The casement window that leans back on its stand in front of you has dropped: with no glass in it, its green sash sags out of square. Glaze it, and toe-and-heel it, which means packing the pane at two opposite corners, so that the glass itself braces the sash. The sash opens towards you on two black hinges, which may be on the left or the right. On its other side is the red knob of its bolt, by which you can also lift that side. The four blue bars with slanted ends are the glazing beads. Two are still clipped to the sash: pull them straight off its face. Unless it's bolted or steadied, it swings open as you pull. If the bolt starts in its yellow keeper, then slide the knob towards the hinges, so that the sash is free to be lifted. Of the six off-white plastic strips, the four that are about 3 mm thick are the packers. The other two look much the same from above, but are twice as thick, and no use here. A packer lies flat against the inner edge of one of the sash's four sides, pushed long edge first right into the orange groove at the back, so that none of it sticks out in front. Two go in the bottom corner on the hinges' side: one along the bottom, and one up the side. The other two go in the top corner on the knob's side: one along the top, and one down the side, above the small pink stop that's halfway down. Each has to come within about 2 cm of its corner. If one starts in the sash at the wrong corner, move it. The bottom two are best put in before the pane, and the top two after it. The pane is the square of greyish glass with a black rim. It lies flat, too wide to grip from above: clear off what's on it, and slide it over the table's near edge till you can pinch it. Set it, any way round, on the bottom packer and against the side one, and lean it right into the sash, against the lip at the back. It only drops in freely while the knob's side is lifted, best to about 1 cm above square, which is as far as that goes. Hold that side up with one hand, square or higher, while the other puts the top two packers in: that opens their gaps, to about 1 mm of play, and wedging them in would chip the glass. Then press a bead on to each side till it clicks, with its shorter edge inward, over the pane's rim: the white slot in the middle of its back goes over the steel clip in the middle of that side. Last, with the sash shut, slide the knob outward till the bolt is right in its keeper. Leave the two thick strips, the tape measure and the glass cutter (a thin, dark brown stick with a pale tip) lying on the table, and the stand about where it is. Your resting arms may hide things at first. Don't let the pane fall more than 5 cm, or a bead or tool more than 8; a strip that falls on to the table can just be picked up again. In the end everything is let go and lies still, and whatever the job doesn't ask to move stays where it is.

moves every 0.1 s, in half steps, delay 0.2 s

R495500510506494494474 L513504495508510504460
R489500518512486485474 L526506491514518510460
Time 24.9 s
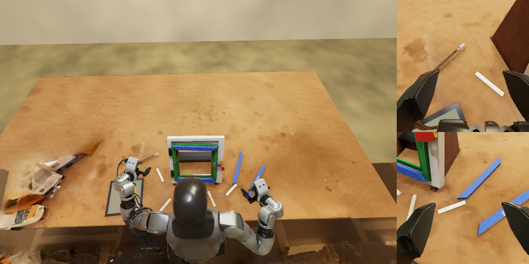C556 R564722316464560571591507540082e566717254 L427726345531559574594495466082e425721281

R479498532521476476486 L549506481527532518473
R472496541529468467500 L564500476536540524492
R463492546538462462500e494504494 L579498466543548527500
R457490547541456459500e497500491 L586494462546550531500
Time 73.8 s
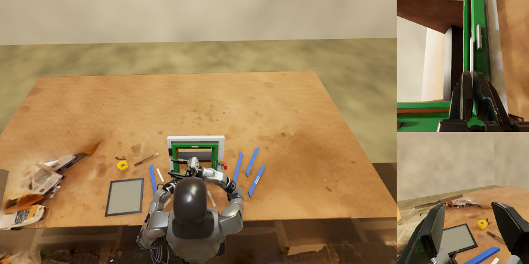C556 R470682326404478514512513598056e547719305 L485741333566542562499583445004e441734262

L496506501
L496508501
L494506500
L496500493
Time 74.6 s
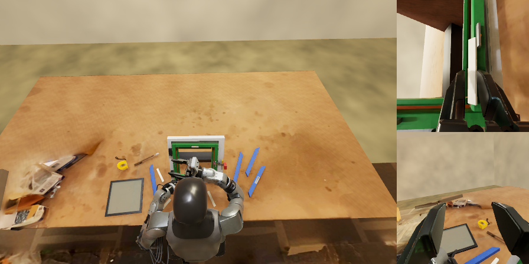C556 R470682326404478514512513598056e547719305 L484740332565543563500583444014e441734262

L501504516
L501506510
L500504506
L495494487
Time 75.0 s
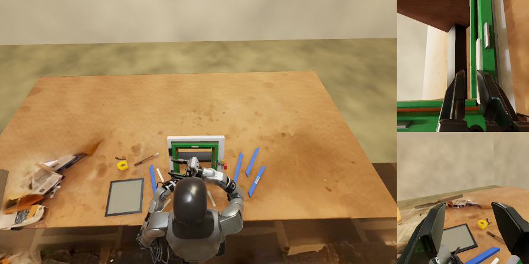C556 R470682326404478514512513598056e547719305 L485739335566542563499583445014e441734263

L497482465
L488480447494496496500
L483478444492494490500
L457500443477484476500
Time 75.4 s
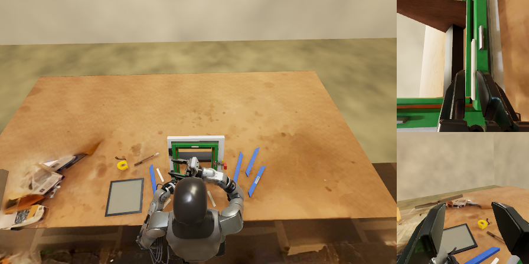C556 R470682326404478514512513598056e547719305 L484739331565544562500582442014e441733260

L438516443464476464500
L427520441457468460500e514452417
L423518442455464461500e520452428
L424516437452460466500
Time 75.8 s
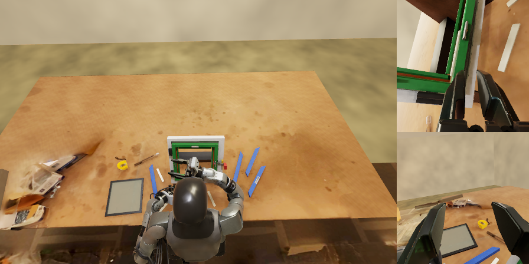C556 R470682326404478514512513598056e547719305 L475741320563546562519568430014e441726246

L424516437450458471500
L428516438447456476500
L432516437448456478500
L443518439450458483500
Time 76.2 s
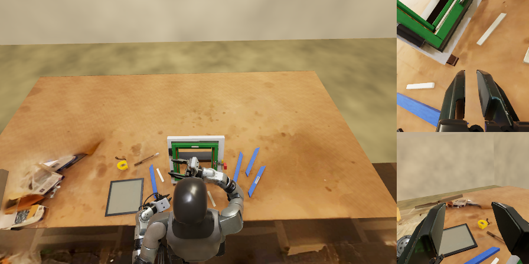C556 R470682326404478514512513598056e547719305 L460747306556556561553533422014e445716233

L453522442451458487500
L467520454459468493500
L476518462468474494500
L486508477482486498500
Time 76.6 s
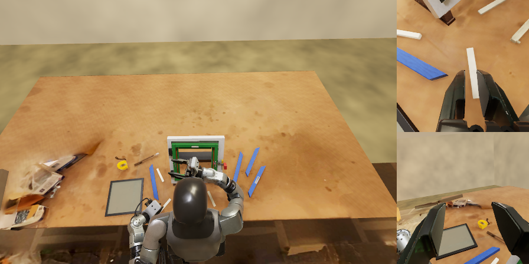C556 R470682326404478514512513598056e547719305 L452750297547568556571508430014e447710229

L494502487491492499500e496484495
L498498494
L499498496
hold
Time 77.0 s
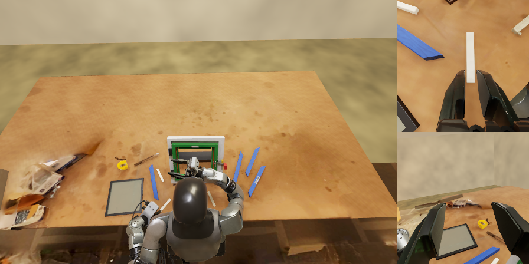C556 R470682326404478514512513598056e547719305 L449752293544573553577500436014e447707228

hold
hold
hold
hold
hold
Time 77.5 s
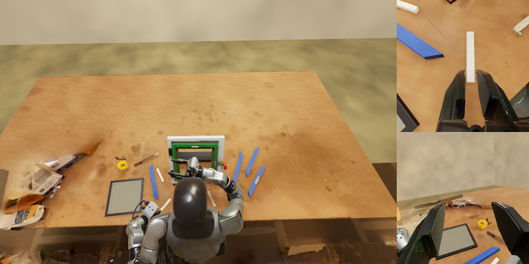C556 R470682326404478514512513598056e547719305 L449752293544573553578499437014e447707228

hold
hold
L500500500501502502518
L500500500500502500518
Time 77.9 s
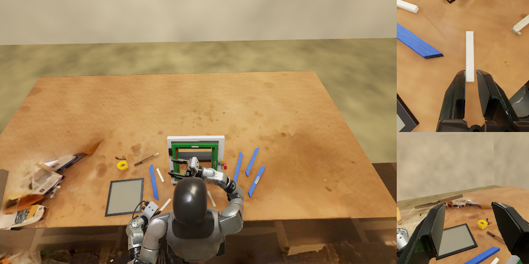C556 R470682326404478514512513598056e547719305 L449752293544573552577499437014e447706228

L500500500500500500510
hold
hold
hold
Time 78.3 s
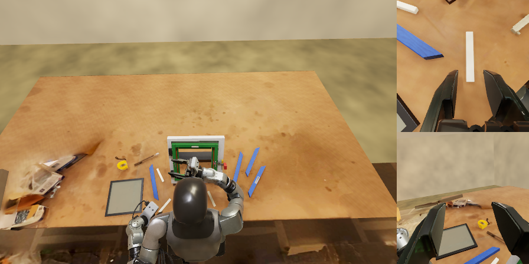C556 R470682326404478514512513598056e547719305 L449751293544573552577500436032e446706228

hold
L502514499
L502526499
L501534497
L501534497
L501528497
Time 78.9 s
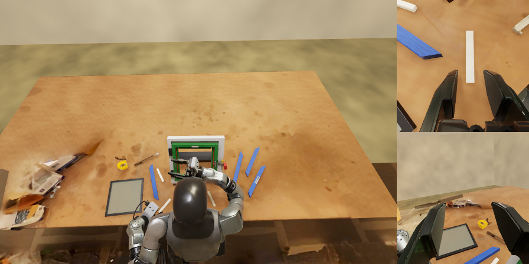C556 R470682326404478514512513598056e547719305 L450754293544573553577499437032e447707228

L501524497
L501514497
L502508499
L501506497
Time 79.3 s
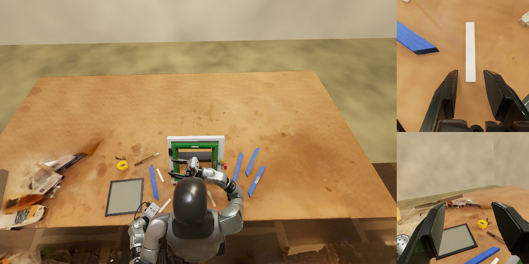C556 R470682326404478514512513598056e547719305 L450758293544572553577499437032e447709228

L499506498
L499506498
L499506498
L499506498
L501506497
L501506496
L501506496
L501506496
L499506496
L499506496
R495508504501496491467 L499506496498498501468
R490516508502490482467 L499506496498498501468
R482528510502482470480 L499506496498498501483
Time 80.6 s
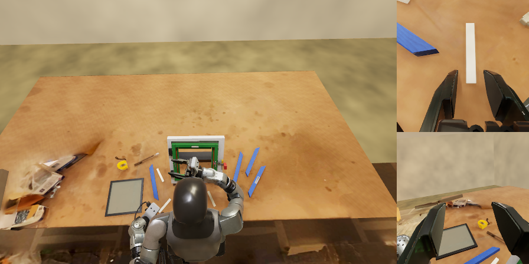C556 R470682326403479514512512599043e547717306 L450758293544572554577500436018e447709228

R477538514500476462500 L499506496496498501490
R475546515498472450500 L499486496496498501490
R478552516497470442500 L499466496496498501490
R484554514495472436500 L495450504503502503490
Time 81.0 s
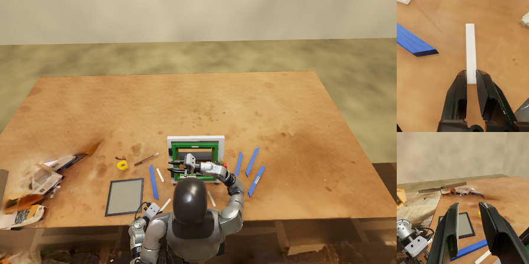C556 R467686328400496503502507600024e547710312 L450758293544572554578500437011e448709228

R488556515494474434500 L498442513511508502490
R494556515492480433500 L494448532529516509490
R498554513492482433500 L492452549543524515490
R503552508492486433500 L494448561556530523490e486520513
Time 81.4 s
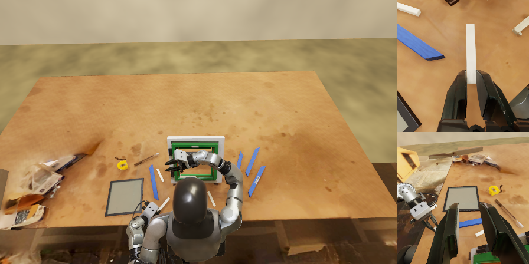C556 R463693328407533483485510598024e541693319 L449750294543572555577504436011e447707228

R505550509494490432500 L496446563558532529490e482522517
R511552509494496445500 L502440563560530534490
R514550510496500457500 L506438561563528536490
R513550506497502478500 L511438556562528538490
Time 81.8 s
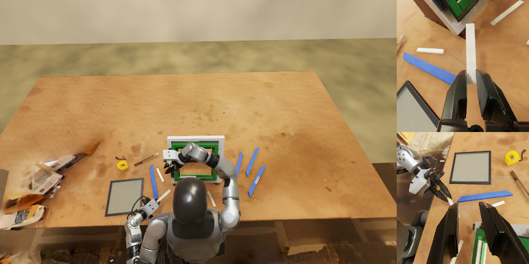C556 R462701327433568471479520596024e530679320 L449740306546555570560539430011e445711231

R508546499501502489500 L514436552562528538490
R504528501 L515434550560526539490
R502508499 L516434547560524539490
L519440542557522536490
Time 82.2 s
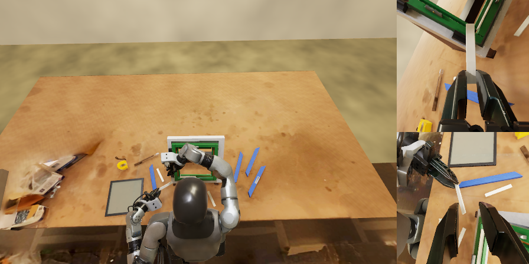C556 R464709328440574470482524595024e527678320 L451730316547538579539571442011e443717235

L517444537552520535490
R501498504 L513456527541516528490
R499498504 L511464520533512523490
R499498504 L506482511519506512490
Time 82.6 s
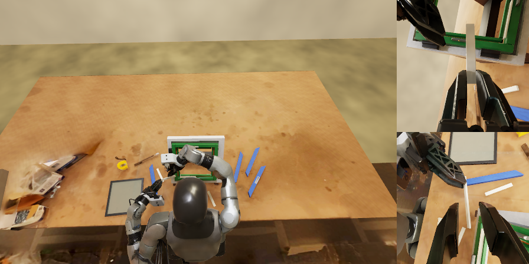C556 R464710327440575471482523596024e527679320 L454718324553520583513594469011e439724243

R499498504 L502492506508502506490
R501498502 L499496503
R500496500 L499496503
L499496503
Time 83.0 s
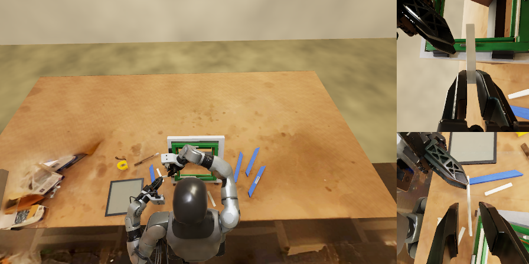C556 R464710327440575471482523596024e527679320 L455716325554516583508597476011e438725246

L499496503
R499496503 L499496503
R499496503 L499496503
hold
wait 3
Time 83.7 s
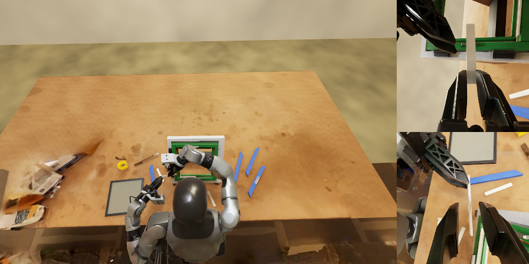C556 R464710328440575471482523596024e527679320 L455715325554516583508597477011e438725246

R500508500
R499518498
R497526497
R497528497
R497518497
R497510497
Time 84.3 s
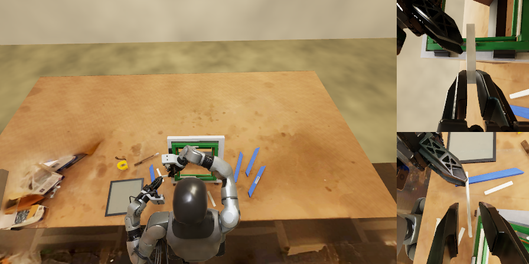C556 R464713328440574471483524596024e528681320 L455715325554516583508597477011e438725246

R499504498
R499504498
hold
hold
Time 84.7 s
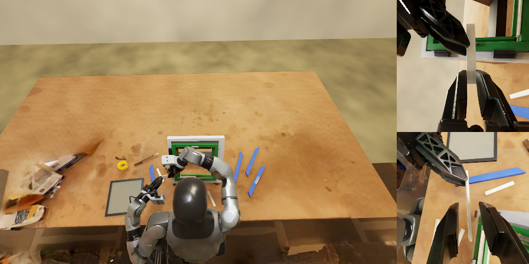C556 R464714327440574471483524596024e528682320 L455715325554516583508597477011e438725246

hold
hold
hold
hold
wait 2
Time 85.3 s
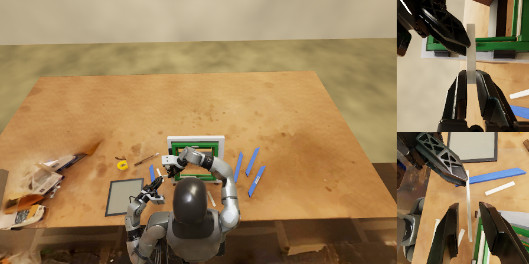C556 R464714327440574471483524596024e528682320 L455715325554516583508597477011e438725246

hold
hold
R499502498
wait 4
R502500499498502501477
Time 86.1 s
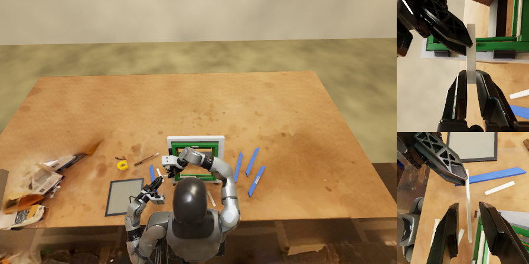C556 R464715327440575471483523596024e528682320 L455715325554516583508597477011e438725246

R502500499498502501477
R500498500498500501490
hold
hold
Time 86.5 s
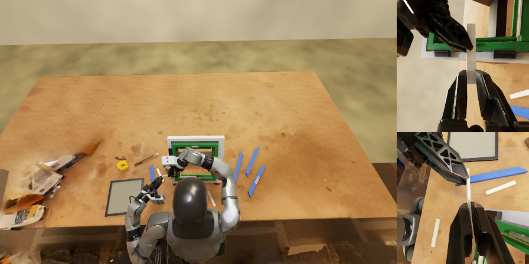C556 R464715327440574471483524596003e528683320 L455715325554516583508597477011e438725246

hold
hold
hold
hold
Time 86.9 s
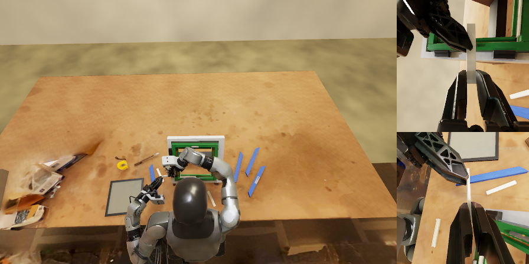C556 R464715327440574470483524595002e528683320 L455715325554516583508597477011e438725246

hold
L500500500500500500540
L500500500500500500540
L500500500500500500536
L502500499500500500516
L500500500500500500505
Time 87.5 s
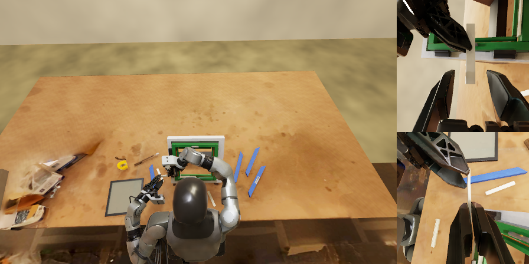C556 R464715327440574471482524596002e528682320 L455715325554516583508597477046e438725246

hold
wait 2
L490498484
L479496469499500503500
L461512478483496512500
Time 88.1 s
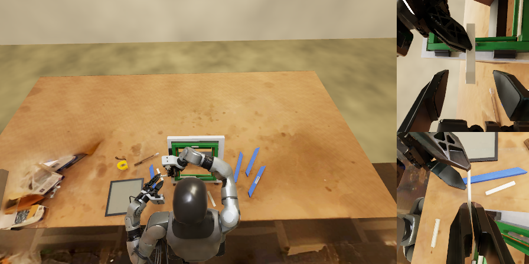C556 R464715327440574471482524596002e528682320 L455715325554516583508597477056e437724246

L447526493468490524500
R503502497509492497498 L438546504454486533500
R505504496517484494498 L432560506445482538500
R509508495530472490498 L435574507441480539500
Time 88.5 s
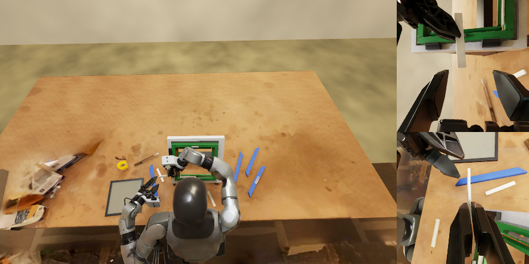C556 R464715327440575470482524596002e528682320 L447719322548536580496592461056e432718244

R512512498538464487498 L433584508440478542500
R515516499545454483498 L432594513441478543500
R517518500548450479498 L427598516442476545500
R518518502550448479498 L421586529445470542500
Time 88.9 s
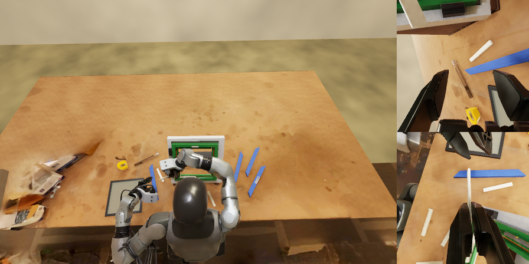C556 R465715326450583474466509594002e527679320 L438730324530568566482573434056e425711249

R518520504550446479498 L418572539448466539500
R518520509548444479498 L423542541456462532500
R518518511547444477498 L429526533463460527500
R517518513545444476498 L435514520467462522500
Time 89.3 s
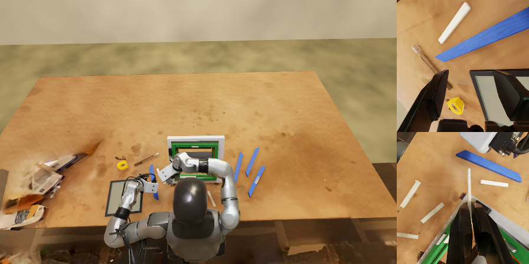C556 R468719325470595488434488574002e526674319 L426743332499591541478539411056e417703267

R517518513545444476498 L436512509467466520500
R516518516542442475498 L420518494460468524500
R516518516542442475498 L404520486455468530500
R515518518542444473498 L397526470450472534500
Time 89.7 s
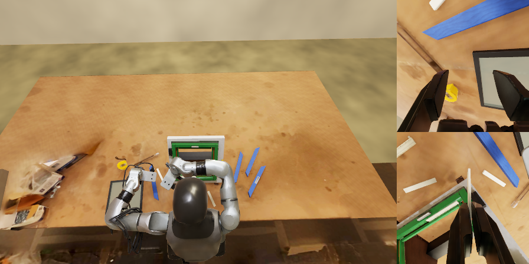C556 R471721327484599506411483542002e524671318 L417743337483596522492521403056e416699281

R515520520540444474498 L397528459447476535500
R513518521534452476498 L411520456453482531500e512496536
R512516521528458478498 L426512462462486526500e510490528
R505518528516476486498 L452504472478492516500
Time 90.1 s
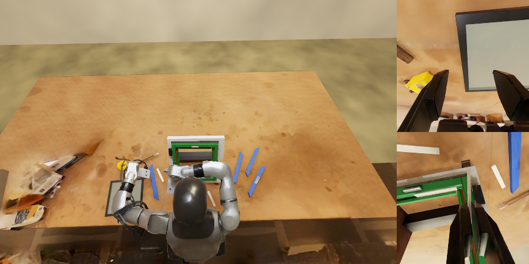C556 R473723329493597523401490511002e522669317 L404748333468594494503495400056e419701289

R503520535508488493498 L478504484490496508500
R501514529 L490496497
R503508516 L492492503
R503504508 L493490504
